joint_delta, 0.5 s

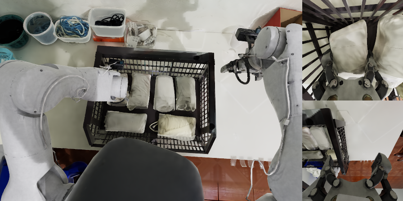R joints -127 78 115 -58 63 3 73, 559 -230 277, 17 4 -98, 20 -98 0, 120. L joints 132 80 -106 -107 -95 27 -2, 444 239 46, 31 18 -93, 23 -97 -11, 79. Camera 170 -13 923, 28 9 -96, 30 -95 0

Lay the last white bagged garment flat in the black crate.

R500500500500500500500501 L500500502499502500501513
